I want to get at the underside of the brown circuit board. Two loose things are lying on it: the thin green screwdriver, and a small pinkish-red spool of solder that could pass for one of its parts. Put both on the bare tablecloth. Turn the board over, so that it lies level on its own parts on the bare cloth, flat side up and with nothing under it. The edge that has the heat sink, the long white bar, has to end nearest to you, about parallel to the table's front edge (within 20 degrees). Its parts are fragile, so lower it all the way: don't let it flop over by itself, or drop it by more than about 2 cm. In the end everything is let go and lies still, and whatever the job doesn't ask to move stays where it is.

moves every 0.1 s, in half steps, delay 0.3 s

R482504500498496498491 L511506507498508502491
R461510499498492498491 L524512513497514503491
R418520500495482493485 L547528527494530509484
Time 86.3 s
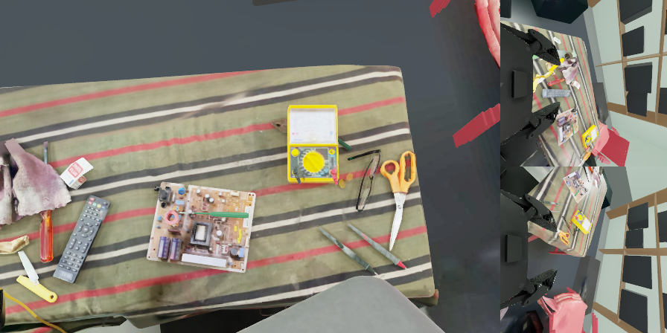C575 R616695288459560569586500551092e597674176 L398695256520558579597498476093e446675152

R387528499494474490488e523468468 L565538537489542512488e435470488
R366530496494470490484e539462472 L576544544487548513483e415468497
R361536489490468490489 L579548542487550513488
R356534492490468490484 L582548545487550513483
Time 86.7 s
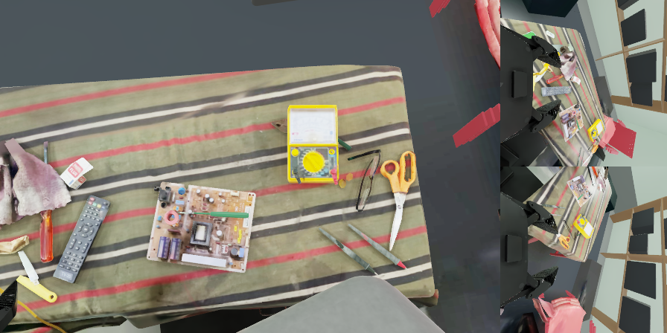C575 R602699289456564563580497560078e599673174 L407699261531563571591503458078e440673152

R355532496492468490489 L582546547489552514488
R356530494494466490484e564498562 L582544547489552514484
R355528496494466490489e564508590 L578546544487550513488
R356528494492466490484 L580544545489552514485
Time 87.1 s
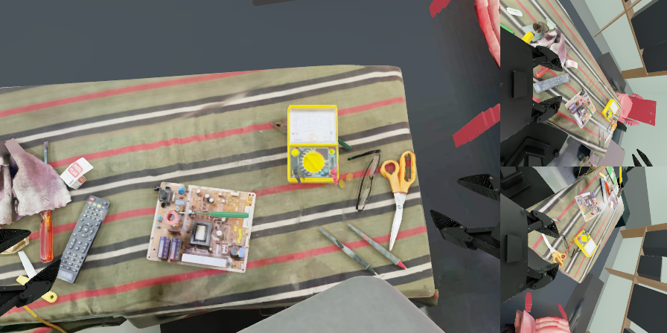C575 R575706288450572548566495575061e608669177 L423708270546573551569507428060e422668159

R353524498494466490489 L578544546489552514489
R354524500496466489484 L576550537489548514493
R359526499496466489489 L573554531489542514500
R358526501496466489485 L572560518490534510500
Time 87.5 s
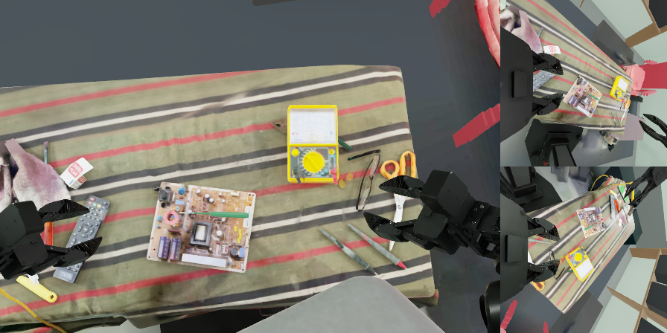C575 R547713287447578533548496588044e616672198 L439717280553581526538505408043e408666176

R362526504494466488490 L567562513494530507500
R372532502496468491493 L552548506495520505500
R385540501496472491500e413510593 L536532502495512503500
R409554496494476488500 L516514502498506502500
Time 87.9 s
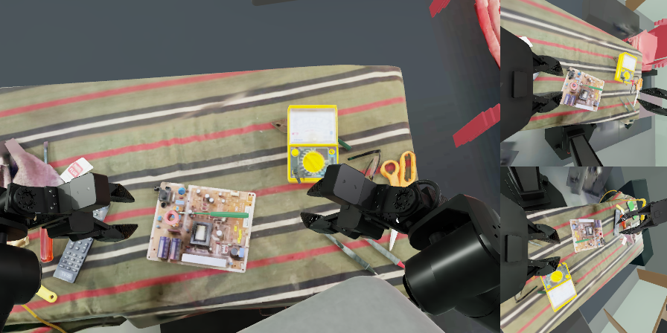C575 R519720286448584516526497596029e610677228 L453729285550586508513502401041e405666194

R427560498496478491500 L504506501
R455548500497484493500
R472532498497490495500
R486514499
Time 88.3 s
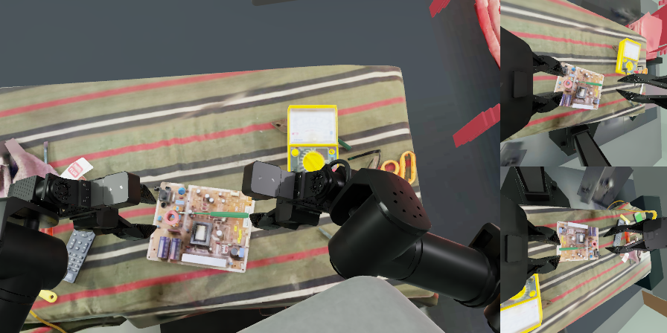C575 R500730286452587505508499600026e596679244 L457733285549587504508500400041e407669199

R495504497
hold
hold
R494510499 L506508499
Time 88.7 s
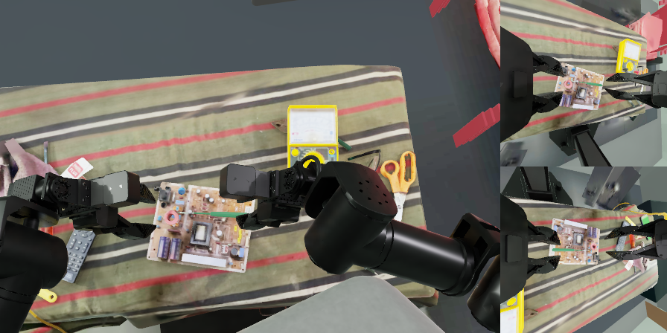C575 R496734286453588502504500600026e592679247 L457733285549587504508500400041e407669199

R488520499 L513518499
R480538498 L525536499
R473552494 L531550499502500498500
R477552493 L531548497
R481544494 L526542495
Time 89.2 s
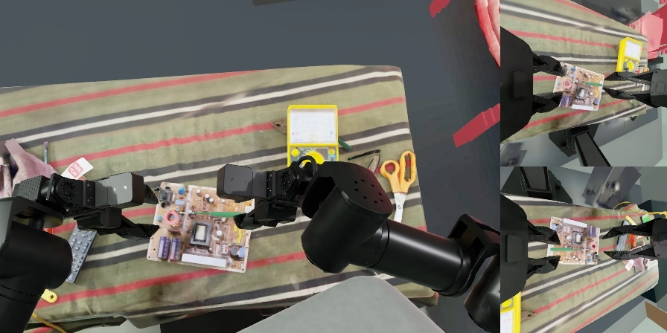C575 R494737287453588502504499600026e590680247 L459737285549587504508500400041e409670199

R488528497 L516526500
R495516497 L508512500
R498508498500500500474 L502504502500500500476
R499504496500500500474 L502502502500500500476
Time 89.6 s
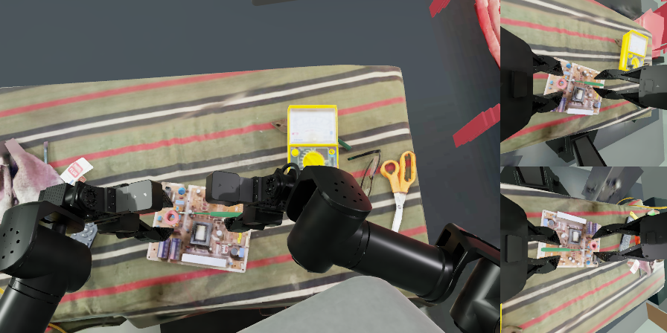C575 R490746286453588502504500600026e586681245 L464745285550587504507501400041e412673199

R498502498500500500483 L500500502500500500483
R498500498500500500491 L500500500500500500492
R498502498500500500491 L500500500500500500492
R500502498500500500491 L500500500500500500492
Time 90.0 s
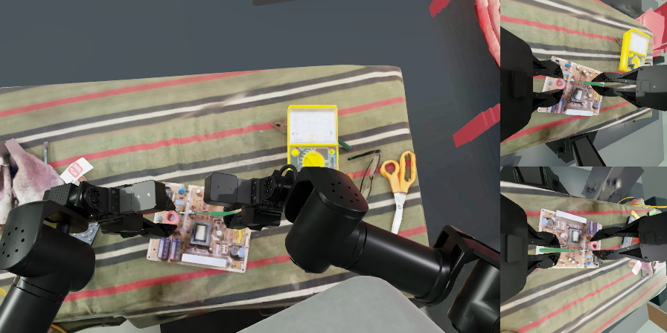C575 R489747286453588502504500600010e585682244 L465746285550587504507501400026e413674200

R500486498 L500486500
R500472498 L500472500
R498452518 L492452510
R499440533 L486440517
R499452569 L468452542
R501472597502496500491 L454470559
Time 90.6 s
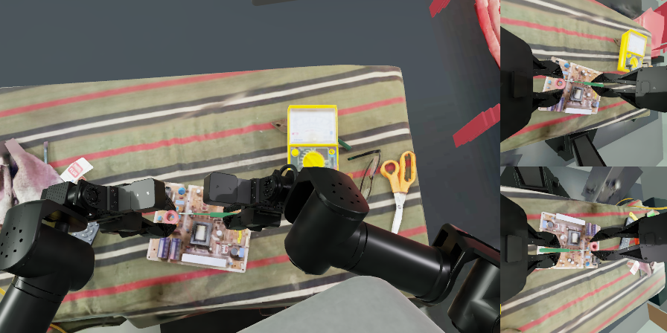C575 R489742286454589501504501600010e585680247 L464741285550587503507499400026e412673201

R506486620 L442488569
R506490628502498500491 L441494573
R504492628 L441496573
R506494630502500498491 L441496573
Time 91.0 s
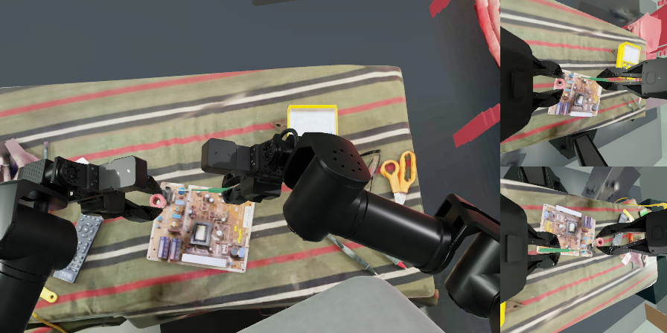C575 R489736303453588500501501600010e582675257 L456735295550587504506501400026e411671208

R505496624500498500491 L443498569
R506498618 L446502568
R509522590500502498491 L460524550
R505540561 L472544535
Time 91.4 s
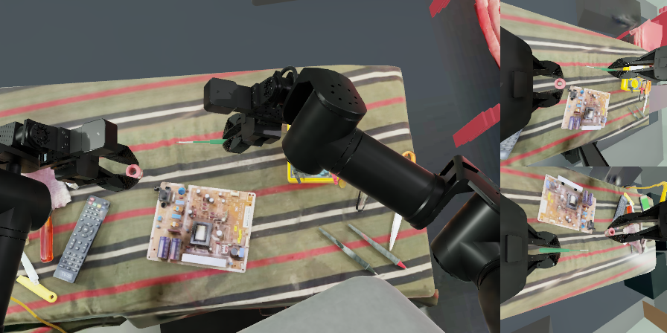C575 R489736327453588499498500600010e575667267 L444735309549587504507501400026e413668220

R504552528 L487554513
R504548511 L497550505
R502530500 L502532500
R502512500 L500514500
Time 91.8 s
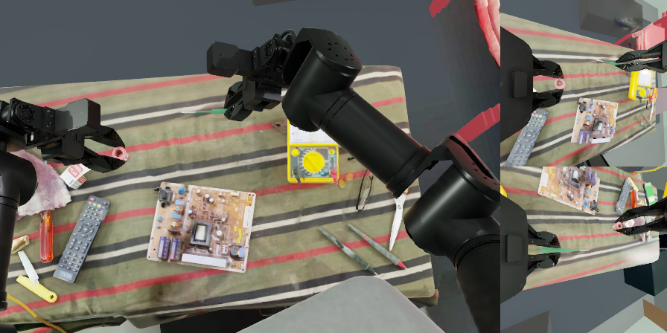C575 R490743340453588499498500600010e565660273 L438742317550587504507501400026e416666230

R500502502500498500520e502490509 L500502502500498500521
R500502502500498500520e504488509 L500500502500498500521
R507502506502500498516 L502500502502500500516
R505500505502502500506 L500500502502500500506
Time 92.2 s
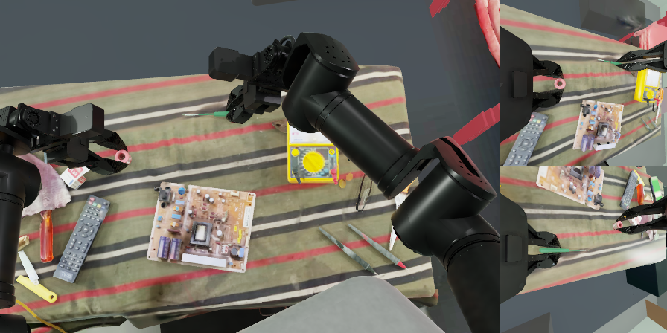C575 R489747340453588498498501600012e562659273 L438746316550587504508500400029e418666232

hold
hold
hold
hold
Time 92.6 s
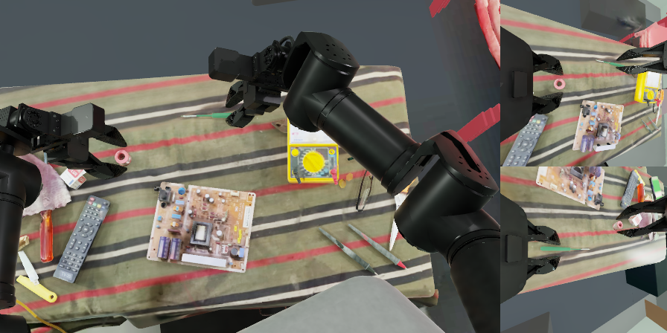C575 R490747340453588499498500600028e563658274 L438746317549587504508501400045e418666231

R502482500 L500486500
R500468500 L500472500
R502434498500498502505 L506452493
R509408496500496502505 L512438482500502500500
R523388497503496507509 L536450459501508504495
R530380492502494509507 L553468438500510508495
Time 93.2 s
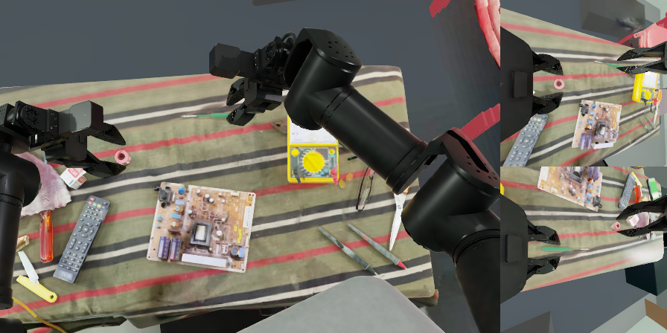C575 R491741340453588498498501600029e568658275 L438741316549587504508500400045e416666228

R543382489502494511510 L571488413500512510493
R543380489502494511507 L576496408500512510495
R547384490502494509507 L581500403500512510494e481504438
R543386489502494509505 L582498401500512510500e481498447
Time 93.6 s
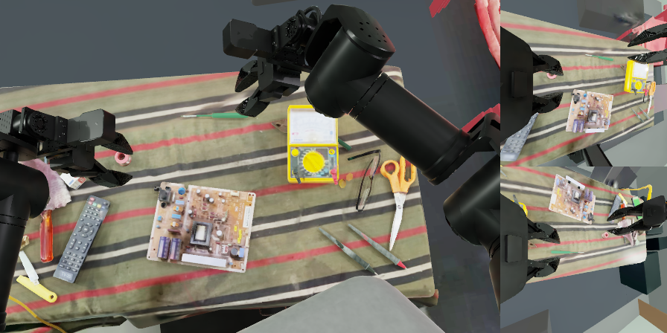C575 R497718337449586496495501600038e582655276 L447733305544590502503501400041e412668218

R532416495503496507500 L578500399500514510494
R521444499503498505500 L582500399500514510500
R507474495 L581500403498514510495
R502490500 L583500404498514508500
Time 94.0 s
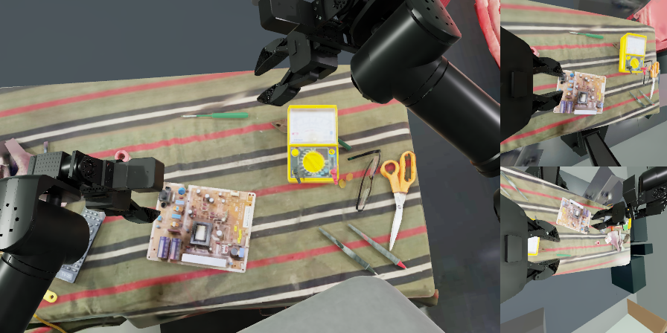C575 R507697335444583495491500600045e594651276 L463733286537593500496502400035e410670207

L571510422499510506500
L562520434497508503500e511508498
L537522463e503502507
L520520484
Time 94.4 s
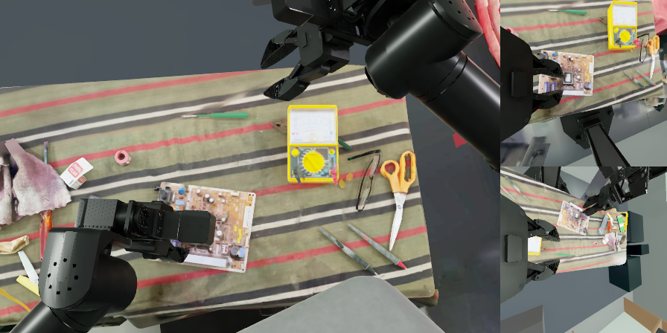C575 R508694335443582495491500600045e596650276 L477734269530595498488501401030e411672202

L505512497
L500506498
hold
hold
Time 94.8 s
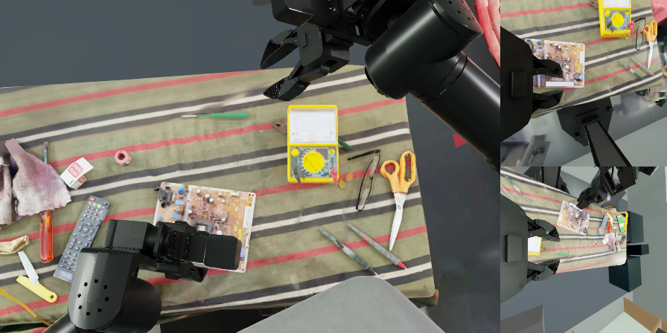C575 R507694335443582495491500600045e596650276 L482737264529596496486500401030e412673201

L502510498
L505518497
L512530494
L515540495
L513538495498502502500
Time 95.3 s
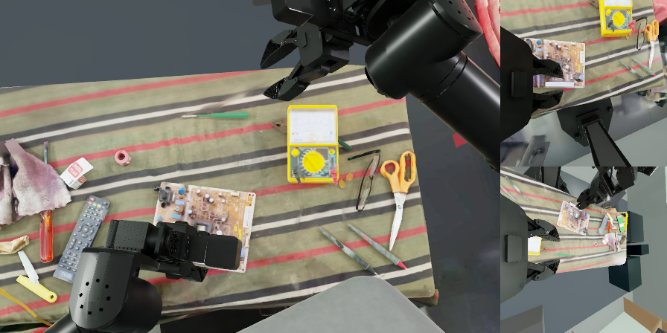C575 R507694335443582495491500600045e596650276 L482739264529596497486500401030e413674201

L511532496
L506520499
L502510498
L502504498500500500470
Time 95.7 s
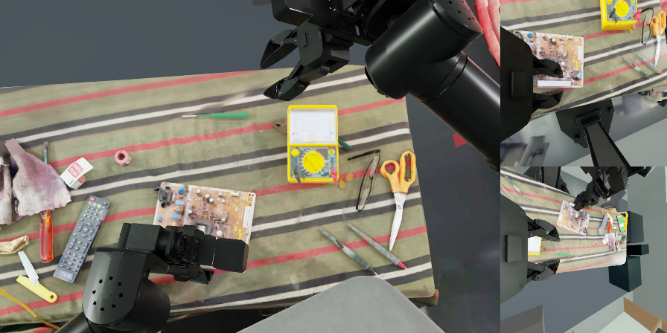C575 R508694335443582495491500600045e596650276 L485746264528596496486500401030e415675201

L502504498500500500470
L502502498500500500480
L502502498500500500487
L502502498500500500487
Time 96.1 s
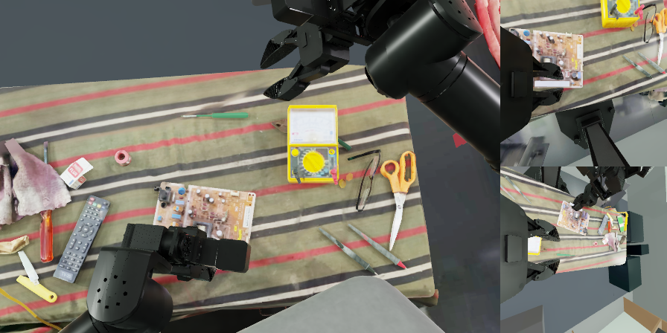C575 R508694335443582495491500600045e596650276 L485747264528596496486500401014e416676201

L502502498500500500487
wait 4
L502496500498498500490
L504490501
L508472512494488490490
L515454526491480484490
L515440544489470477490
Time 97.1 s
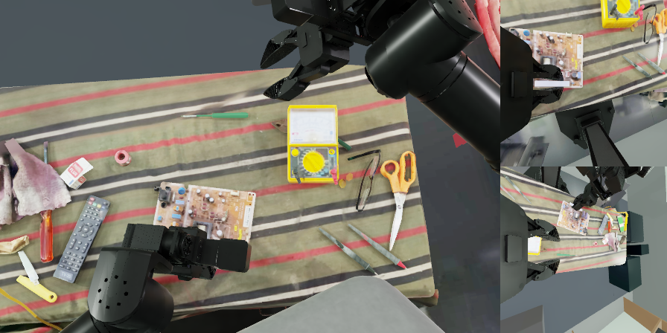C575 R508694335443582495491500600045e596650276 L485746263528596495487499401014e416676201

L521430554488464473490
L515430561488460471490
L516434559489462467490
L509438559491462467490
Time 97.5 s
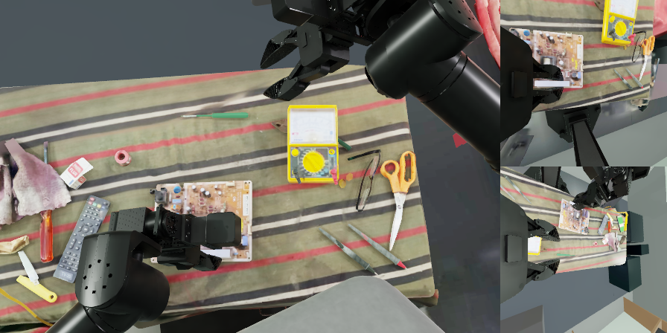C575 R508694335443582495491500600045e596650276 L488736269544590493506489401014e419678203

L505440559493460468490e524514501
L506442557495460466490e530516494
L501444558497462467490
L502446554500462465490
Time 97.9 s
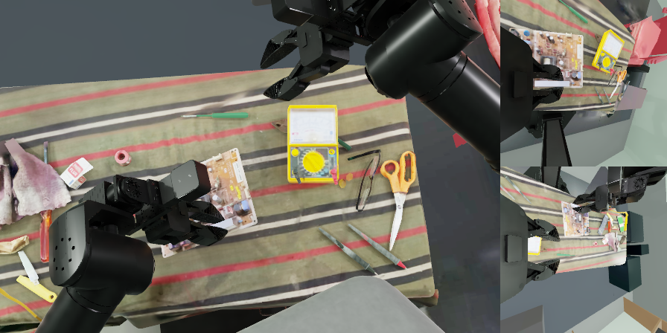C575 R508694335443582495491500600045e596650276 L491724280565576502529477407014e426682203

L498450555502460466490
L499452551503458468490
L499452551505458468490
L500456547505458468490
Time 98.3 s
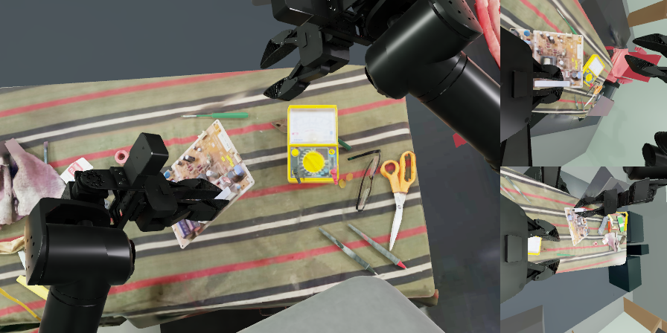C575 R507694335443582495491500600045e596650276 L491714292578559521547467418014e436686200

L497460549505458468490e578512472
L500462547507456471490e578506472
L494468546506456475490
L499468543504456474490
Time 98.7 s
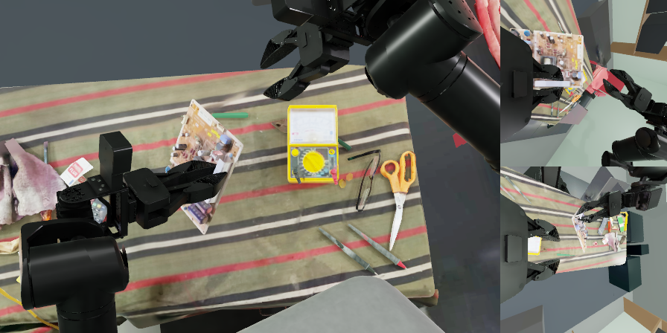C575 R508694335443582495491500600045e596650276 L491706302578541547562457434014e452689194

L493474541499456477490
L490478537497458477490
L490480537497458475490
L487490532496458472490
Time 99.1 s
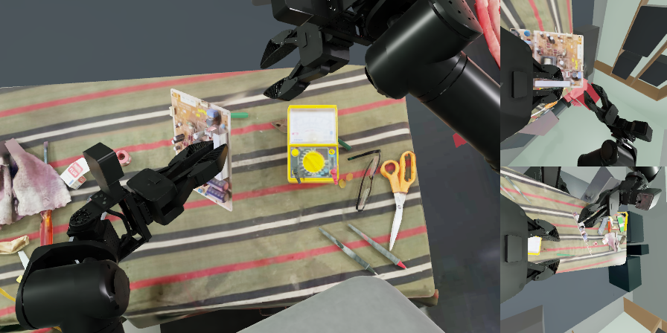C575 R508694335443582495491500600045e596650276 L490701312564528572572445457014e461690187

L492494527494460472490e500492463
L493496521494462470490e501492467
L494498517497466469490
L491506512499466467490
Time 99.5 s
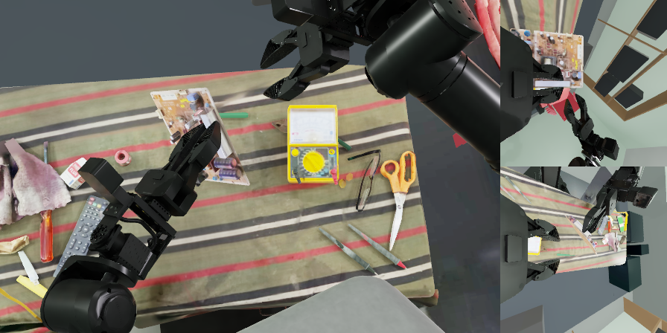C575 R508694335443582495491500600045e596650276 L485697320541520589570431483014e462688180

L489504512502464466490e508494481
L493512505502464466490e503496486
L496518501504466466490
L497524495505468466490
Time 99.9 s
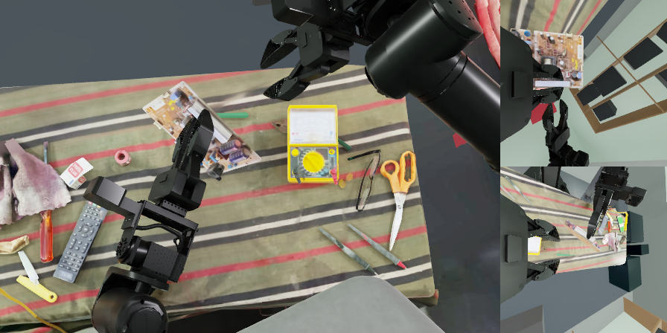C575 R508694335443582495491500600045e596650276 L481697324518514598554416502014e465687175

L495524495510466465490e505504515
R489504487 L498528491513466468490e499508531
R479510475 L507528489515468471490
R463520457 L509530488514470472490
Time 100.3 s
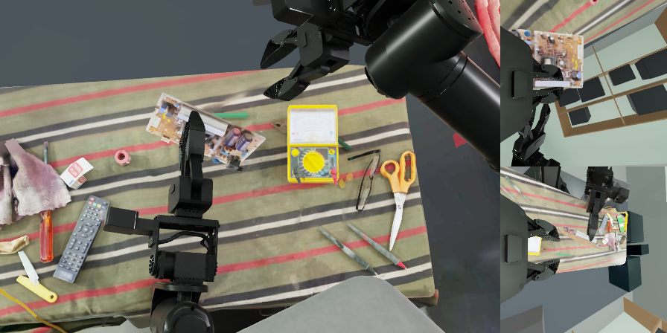C575 R507694335443582495491500600045e596650276 L476702323492508599529405510014e467687175

R453526446 L507526487516470475490e502512572
R450526442 L510514494514478485490e496510565
R453526444 L518502500512490492490
R465520457 L512498503507496495490
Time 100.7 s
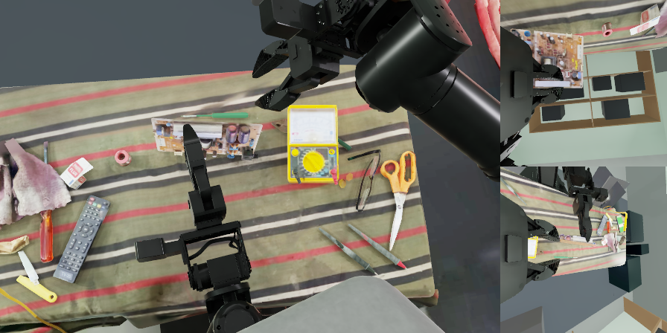C575 R501696328443582495492500600045e594653275 L473710319467503594505400505014e468688183

R476514470 L505494503e482504525
R489508487 L503494503e479504520
R495504493 L505494503
R498502498 L503494503
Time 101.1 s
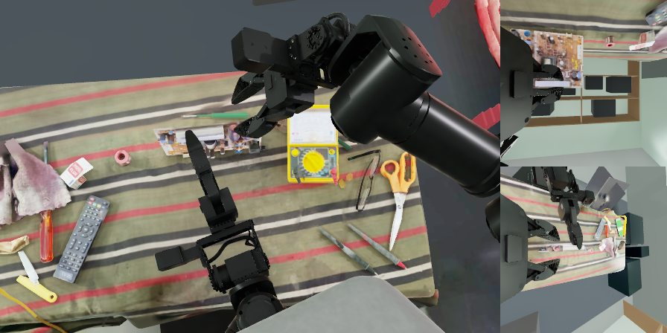C575 R494700320443582495491500600045e592656273 L474711319462500592501400500014e468689190

R498504498 L502494502
R498504500 L502496502
L502496502
hold
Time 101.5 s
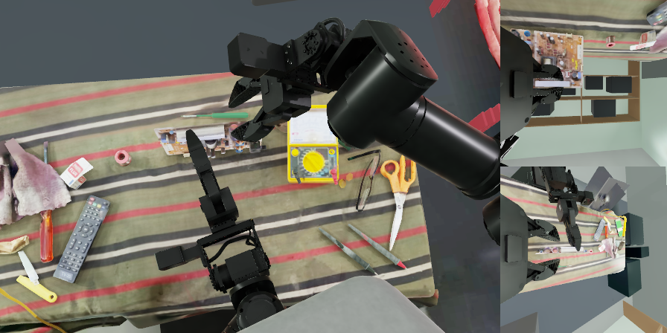C575 R494700319443582495491500600045e591657273 L475711319462500593501400500014e466690192

hold
hold
hold
hold
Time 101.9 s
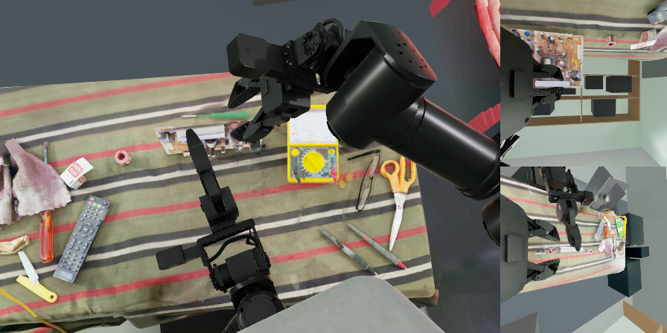C575 R494700319443582495491500600045e591658273 L475711319462499593501400500014e466690192

hold
R494508499
R490516498
R480532496
R472544498
R467552493
R467554493
R473544494
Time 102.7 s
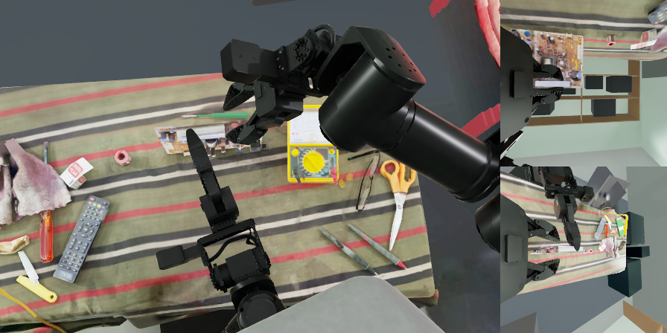C575 R490706319443582495491499600045e588660272 L475711319462499593501400500014e466690192

R480534496
R488520499
R494512499
R498504500500500502468
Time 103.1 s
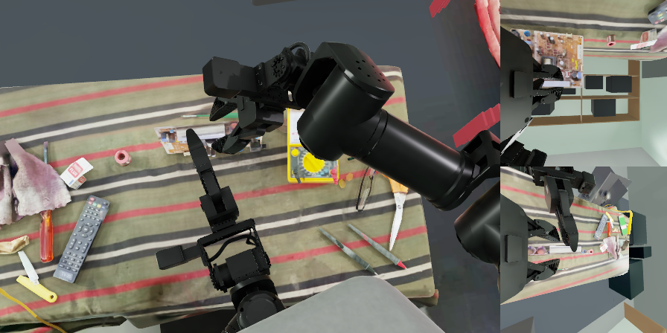C575 R484715318443582495491500600045e583663270 L475711319462499593501400500014e466690192

R500502500500500502468
R502500500500500500476
R502498500498500500491
R500498500498500500492
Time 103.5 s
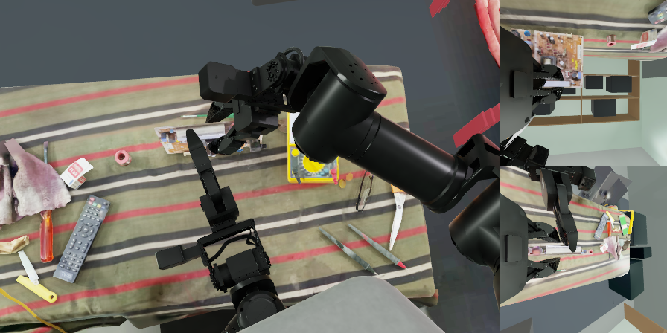C575 R483717318443582495491499600023e582663270 L475711319462499593501400500014e466690192

R500498500500500500492
hold
hold
hold
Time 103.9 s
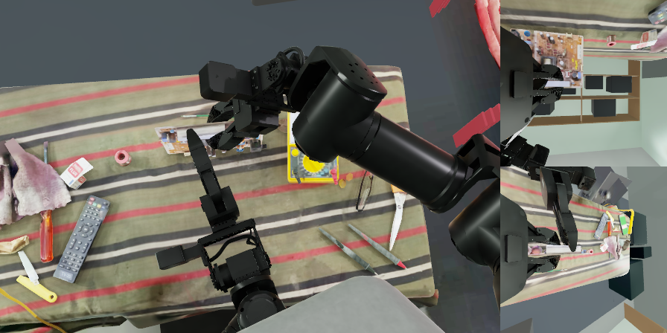C575 R483717318443582495491500600022e582663270 L475711319462499593501400500014e466690192

hold
R500500498500500500508 L498500500500500502514
L498500500500500502513
L498502498498500500511
L500506498
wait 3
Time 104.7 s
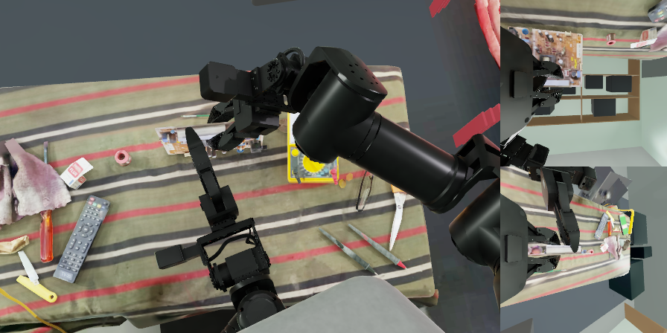C575 R483717318443582495491500600023e582663270 L475710319462499593502400500025e466690192

L502502492
L505500489
L509500469
L511498451e475500482
L484498445500504500500e443500473
